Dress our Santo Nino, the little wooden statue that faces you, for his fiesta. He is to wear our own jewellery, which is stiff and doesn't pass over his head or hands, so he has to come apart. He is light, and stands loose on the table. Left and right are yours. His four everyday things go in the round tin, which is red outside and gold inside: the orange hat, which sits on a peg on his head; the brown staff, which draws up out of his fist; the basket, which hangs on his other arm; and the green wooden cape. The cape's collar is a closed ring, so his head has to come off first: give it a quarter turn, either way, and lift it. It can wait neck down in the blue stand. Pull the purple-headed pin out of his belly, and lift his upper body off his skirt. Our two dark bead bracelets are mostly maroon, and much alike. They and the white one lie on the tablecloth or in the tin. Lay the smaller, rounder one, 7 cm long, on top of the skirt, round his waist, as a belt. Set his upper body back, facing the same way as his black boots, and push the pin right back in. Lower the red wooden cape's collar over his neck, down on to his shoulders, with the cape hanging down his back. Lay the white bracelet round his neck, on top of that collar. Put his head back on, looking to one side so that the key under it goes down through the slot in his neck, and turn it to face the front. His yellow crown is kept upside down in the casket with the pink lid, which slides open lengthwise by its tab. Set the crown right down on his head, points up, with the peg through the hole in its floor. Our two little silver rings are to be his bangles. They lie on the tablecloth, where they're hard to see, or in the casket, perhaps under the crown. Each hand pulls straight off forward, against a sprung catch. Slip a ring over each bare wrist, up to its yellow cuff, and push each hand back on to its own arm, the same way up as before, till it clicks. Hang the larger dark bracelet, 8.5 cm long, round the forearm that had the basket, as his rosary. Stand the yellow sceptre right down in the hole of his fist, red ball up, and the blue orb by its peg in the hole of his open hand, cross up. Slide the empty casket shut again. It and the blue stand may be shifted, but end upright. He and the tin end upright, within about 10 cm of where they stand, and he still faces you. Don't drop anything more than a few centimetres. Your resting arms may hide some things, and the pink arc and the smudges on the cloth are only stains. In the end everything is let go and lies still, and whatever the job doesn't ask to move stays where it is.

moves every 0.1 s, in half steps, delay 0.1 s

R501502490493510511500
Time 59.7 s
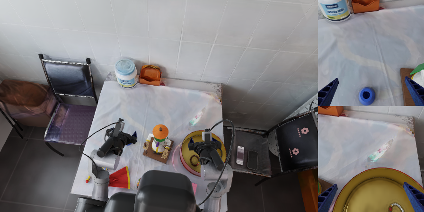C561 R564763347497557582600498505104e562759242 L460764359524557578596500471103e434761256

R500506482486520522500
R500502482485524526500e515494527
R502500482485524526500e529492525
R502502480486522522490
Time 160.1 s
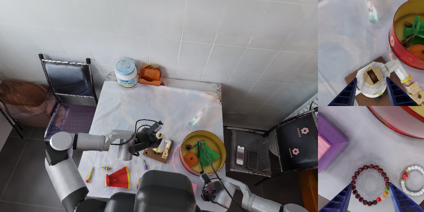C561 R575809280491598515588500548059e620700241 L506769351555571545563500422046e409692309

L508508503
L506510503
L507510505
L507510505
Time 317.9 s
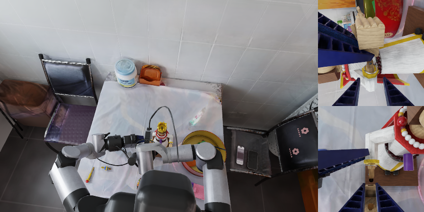C561 R492782340504585553600500492018e552706302 L492782350597518515481598502037e405718300

L513500505
L515498504
L513498507
L515498506
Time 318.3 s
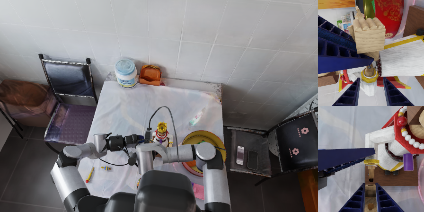C561 R492782340504585553600500492018e552706302 L495782351597518515481598502037e406718301

L511498505
L504498504500500500462
L500498504500500500462
L500498502500500500477
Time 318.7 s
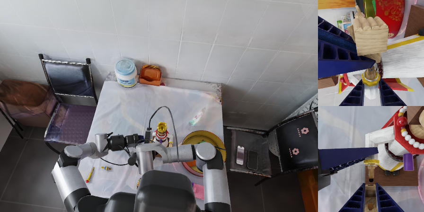C561 R492782340504585553600500492018e552706302 L496782351597518515481598502021e407719301

L500498502500500500479
L502498502500500500479
L502498502500500500479
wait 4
R503500508502506498490
R506500515504510496490
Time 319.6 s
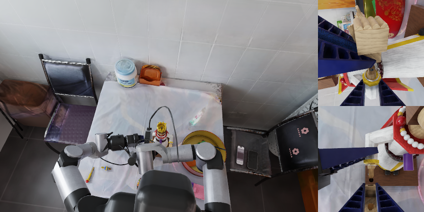C561 R493782340506584553600500490018e551706302 L496782351597518515481598502021e407719301

R501500514
R501498510
R501498510
R499498510
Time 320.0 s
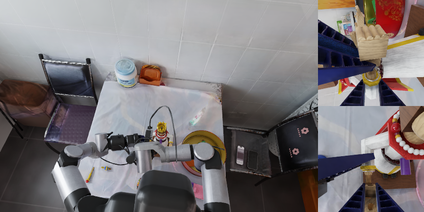C561 R493782342508584554599498488018e550706302 L496782351597519515481598502021e407718301

R501498514
R502496516
R504496516
R504498516
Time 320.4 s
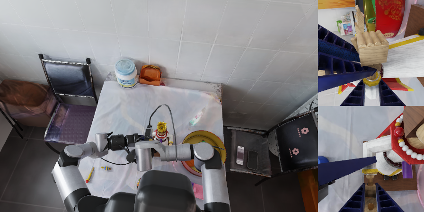C561 R493782344507584554599499489018e550706302 L496782352597519515481598502021e407718301

R506498517
R504498516
R503498512e500488502
R503498506e500488502
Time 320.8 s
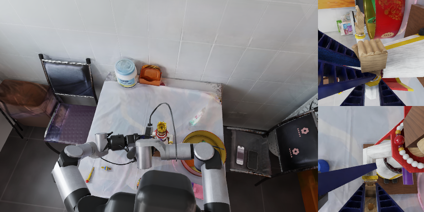C561 R493782346508584554599499488018e550705302 L496782352597519515481598502021e407718301

R502498504
R502498504
R502498504
R502498504
R502498504
R502498504
R502498504
R502498504
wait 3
R502500502500500500515 L500500500500500500515
R502500502500500500515 L500500500500500500515
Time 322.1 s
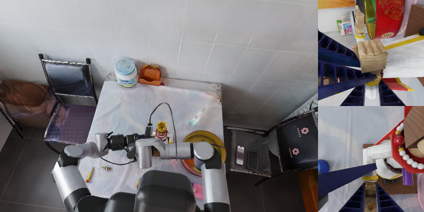C561 R493781346508584554599499488019e550704303 L496782352597518515481598503022e407718301

R500500500500500500512 L500502500500500500513
R493502495
R493502495
R493502495
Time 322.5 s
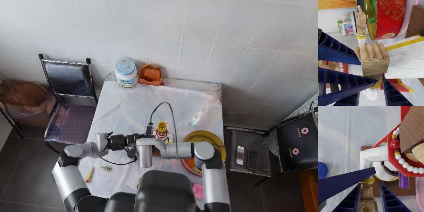C561 R494781347508583554599498487031e551703303 L496782352597518515481598503035e407719301

R493502495
R494478479
R494452462
R517448468
R540456478
R541468484
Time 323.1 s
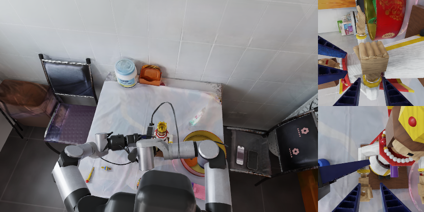C561 R499772343509583555599498487031e556699303 L496782352597518515481598503035e407719301

R539470484
R551470485
R555470488
R553470484e557466488
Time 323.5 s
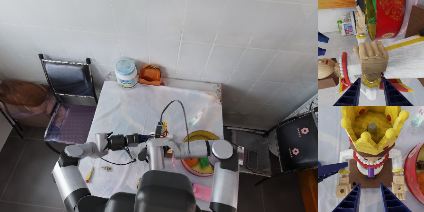C561 R509765341508583555599498487031e567694302 L496782352597518515481598503035e407719301

R557468484e561462484
R555470488
R555470486
R555468486
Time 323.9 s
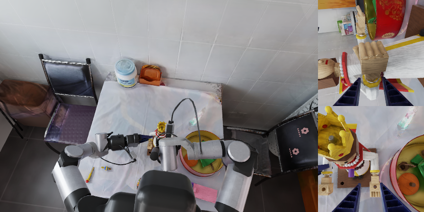C561 R522758339509583555599498487031e579688298 L496782352597518515481598503035e407719301

R553470486
R553472486
R557470486
R555470486
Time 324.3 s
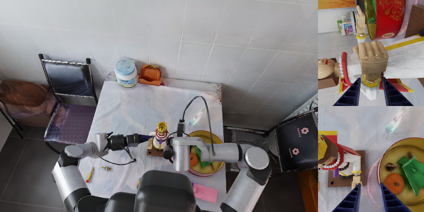C561 R535751338508583555599498487031e591683291 L496782352597518515481598503035e407719301

R553470488
R555470488
R555472488
R529486491 L472492497498498498500
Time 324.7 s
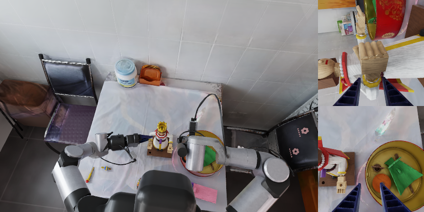C561 R547744336508583555599498488031e600679283 L496782352597518515481598503035e406718301

R503498494 L441484494
R493504493 L449488495
R495504494 L473472509489494487507
R495504494 L482452522479488476507
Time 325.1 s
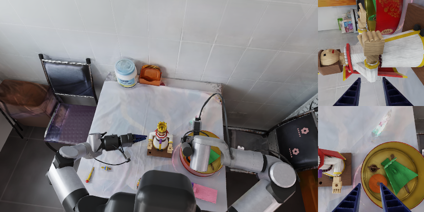C561 R548743336508583555599498487031e602678280 L488778351598515516485599497038e403716299

R495504494 L481448534479484474500
R495504494 L488448535479484474500
R495504494 L490448535477484474500
R496502496 L491448533477484472500
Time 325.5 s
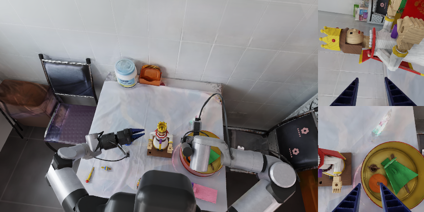C561 R548744336508583554599498488031e602678280 L484768359596501527505598480042e401717298

L491448531479484472500
L491450531479486472500
L489450533477486472500
L489452533477484474500
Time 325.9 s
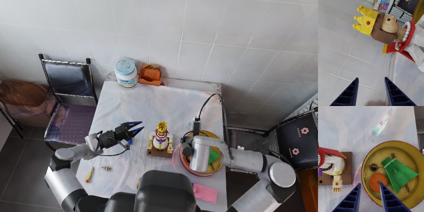C561 R548744335508584554599498488031e602678280 L483758366591487539528590466042e400716297

L489454531477484474500
L489456529477486472500
L485460530477486472507
L483462532477486472507
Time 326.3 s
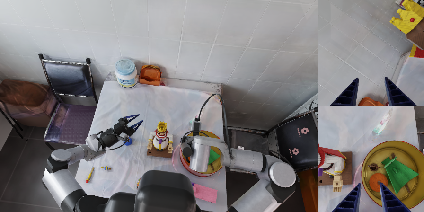C561 R548744335508584554599498488031e602678280 L480749372583478552548575455045e398716296

L483466530479488472500
L481466530479488472500
L479470530477486472500
L479472528477488472500
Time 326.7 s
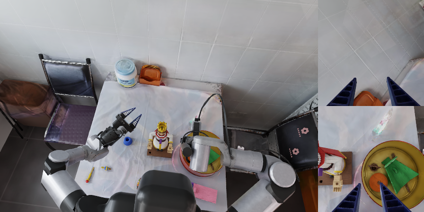C561 R548744335508584554599498488031e602678280 L476742379572472564566556450048e397715295

L479474526477488472500
L475476527477488472500
L474478525479488472500
L473482527479488472500
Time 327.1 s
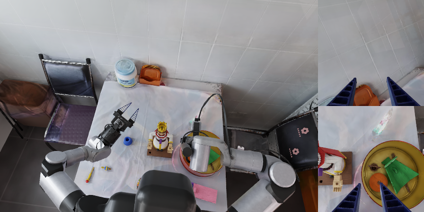C561 R548744335508584554599498488031e602678280 L471738385559470575580532449048e395715293

L474484525477488470507
L474486525479488472507
L487492513488494485500
L487494511489494487500
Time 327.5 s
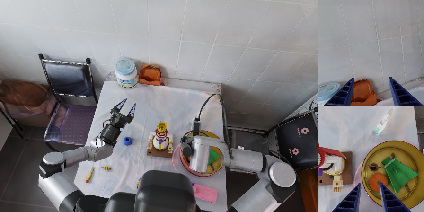C561 R548744335508584554599498488031e602678280 L467736390549471582587510452055e394714293

L481496514486492481500
L485494512488492483500
L491496507493494491500
L494496505495496492500
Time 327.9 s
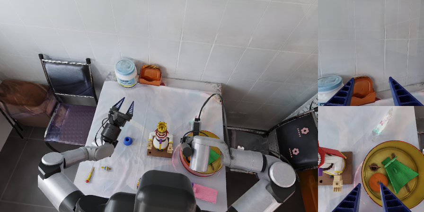C561 R548744335508584554599498488031e602678280 L464735392541474587590497456055e394714292

L489498507493494489500
L489498509491494489500
L491498507493496489500
L491496507493496491500
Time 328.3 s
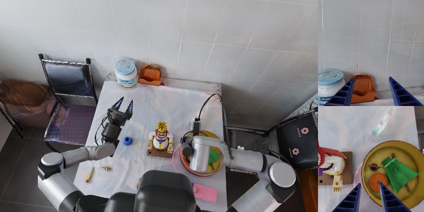C561 R548744335508584554599498488031e602678280 L462735394537476590591488460055e394714292

L491498507493496493500
L496496502
hold
hold
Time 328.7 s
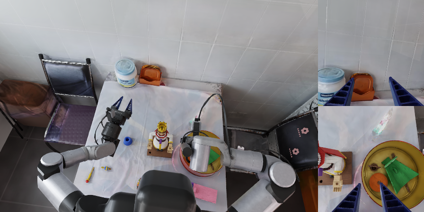C561 R548744335508584554599498488031e602678280 L461735394534477591591484462055e394714292

hold
L487500509491492487500
L478504516483486476500
L477506514481486474500
L477512514479486472500
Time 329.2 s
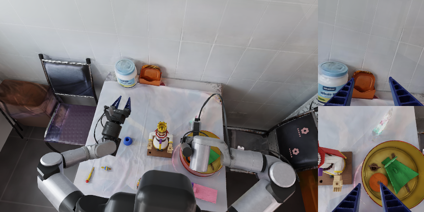C561 R548744335508584554599498488031e602678280 L457737397524484596590468472055e394714292

L477512512481484472506
L477514512481484474506
L481520508479484474500
L481520506481482474500
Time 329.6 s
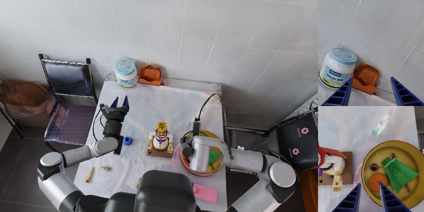C561 R548744335508584554599498488031e602678280 L451741400510496599584447490060e395715293

L486520503481482474500
L486522501481482474500
L488522497483482474500e510518501
L489526495483480474500e512522501
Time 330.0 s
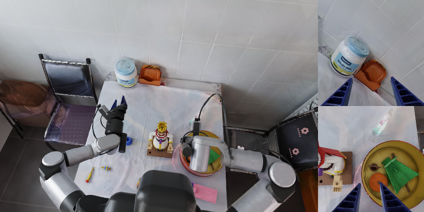C561 R548744335508584554599498488031e602678280 L448746400497509600572431509060e397716294

L489534489481478474506
L493534487481480476506
L494536483481480476500
L496536480481478474500
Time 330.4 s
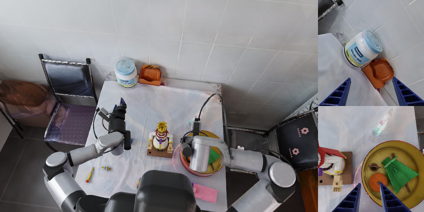C561 R547744335508584554599498488031e602678280 L445754397484525595556422530066e400720295

L499538476481476476500
L501540474484476478500
L505540471484476478500
L503542468482476478500
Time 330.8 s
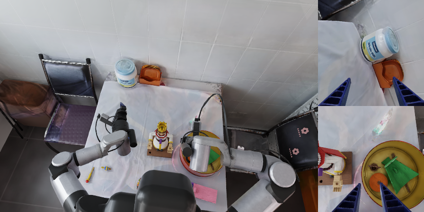C561 R547744335508584554599498488031e602678280 L445763391474541587535420548066e405725296

L506542463482474478500e530534499
L508542459482474478500e534536496
L511546455480474478507
L511544453480474480507
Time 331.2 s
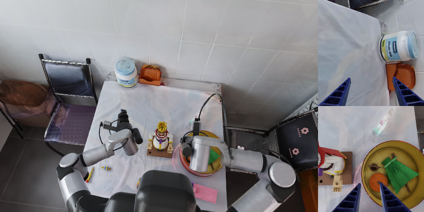C561 R547744335508584554599498488031e602678280 L447772383467558575511424564069e412731297

L517542448480474482500
L518542444480472482500
L513526468489484489500
L513524466489486491500
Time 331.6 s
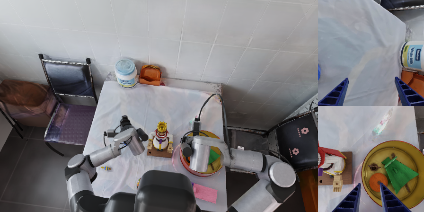C561 R547744335508584554599498488031e602678280 L451779373463570561491432573072e419735297

L515532450482478486500
L516526460487484489500
L514522462489482491500
L520530446483476490500
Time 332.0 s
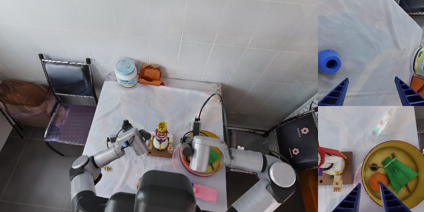C561 R547744335508584554599499488031e602678280 L454785365462578549476440577072e422736298

L519524456485484492500
L510510465490486497500
L522524445483478492500
L516514462488484497500
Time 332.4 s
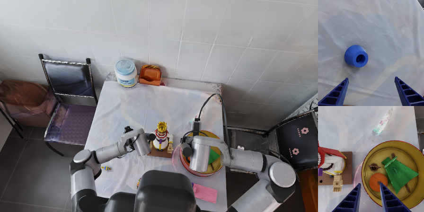C561 R547744335508584554599499488031e602678280 L459791353462587532459453579072e424731302

L516512458488484497500e512470523
L522516443483480494500
L520512458487484495500
L523514453485482496500e519486512
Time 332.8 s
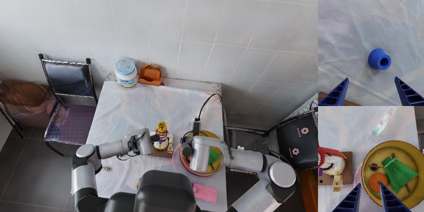C561 R547744335508584554599499488031e602678280 L463794343463591519448463577072e427726306

L526514443483480496500e522484514
L523510455488484497500
L523510453486484497500
L528512441481480496500
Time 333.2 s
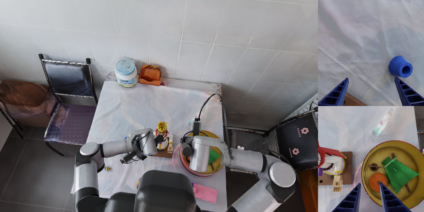C561 R547744335508584554599499488031e602678280 L468797332464593503436473572072e431725308

L525510451485482496500
L525508451486482497500
L528510441482480498500e517494504
L525508449484484498500e513492507
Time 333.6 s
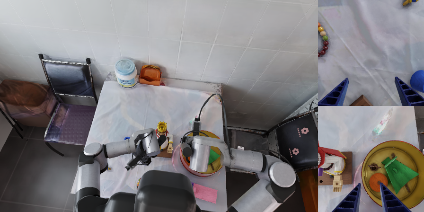C561 R547744335508584554599499488031e602678280 L474799320468594485425485565072e434727307

L523508453486482497500
L527508447484480498500
L527508447484484498500
L513504470490490499500e503484510
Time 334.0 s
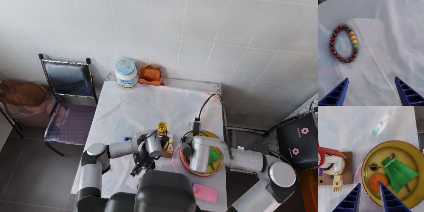C561 R547744335508584554599499488031e602678280 L480801309473592472418493556072e436727308

L509504475492492499500e499474514
L508502481494492501500
L512504477494492499500
L510504479494494499500
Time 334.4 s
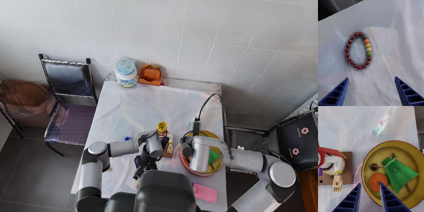C561 R547744335508584554599499488031e602678280 L482801305475590465414496551072e437725309

L508502481494494499500e503480512
L508502485496494500500e504472516
L500500496
L503502492498498500500
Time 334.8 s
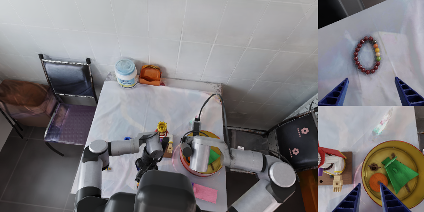C561 R547744335508584554599499488031e602678280 L483802301477589461412498548072e437723310

L507500489496496498500
L507502487496496498500e505484508
L505502491e505478512
L496500502
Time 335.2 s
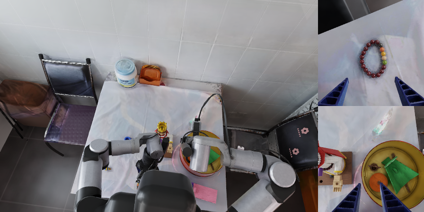C561 R547744335508584554599499488031e602678280 L485802299479589459411501547072e438722311

hold
hold
hold
L493522491
L488542481
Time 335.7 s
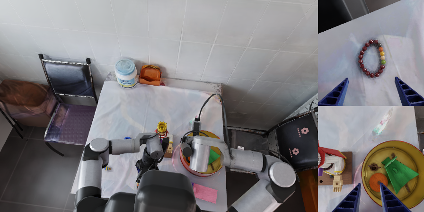C561 R547744335508584554599499488031e602678280 L485803299479589459411501546072e438721311

L484546478
L491524489
L495520490
L495524490
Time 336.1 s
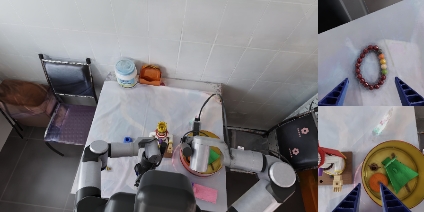C561 R547744335508584554599499488031e602678280 L482810296479589459411500546072e436724309

L493524489
L495520492
L497516494
L495512494
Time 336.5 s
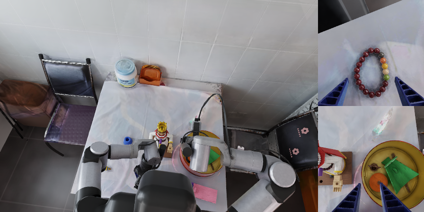C561 R547744335508584554599499488031e602678280 L481813294479589459411500546072e436726308

L496512496
L495514494
L497514494
L498512496
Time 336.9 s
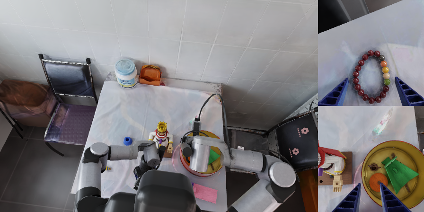C561 R547744335508584554599499488031e602678280 L481816293479588459411500546072e436727308

L498506498500502502494
L498504500500502502494
L500502500500502500488
L498500502500500500488
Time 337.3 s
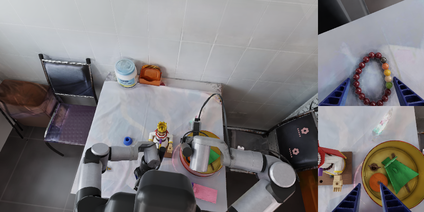C561 R547744335508584554599499488031e602678280 L481816292478588458412500547063e436728307

L498500502500500500488
L498500502500500500488
L500500502500500500488
L500500502500500500488
